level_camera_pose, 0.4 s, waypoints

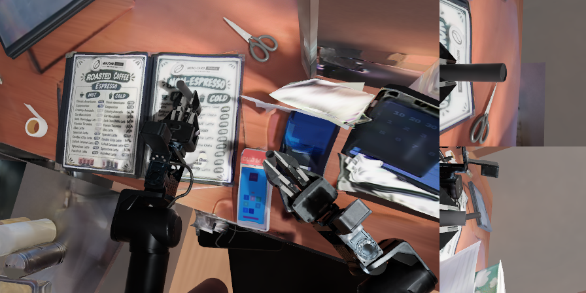R -64 704 30, -68 -5 73, 68 30 66, 17. L -260 801 183, 17 34 92, 98 0 -18, 18. Camera 871, -23 97 9, 97 23 0
R484676257432495573568530566017 L435700296517534592598500482018

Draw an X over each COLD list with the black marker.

R484676257432495573568530566001 L435700296518534592598500481000
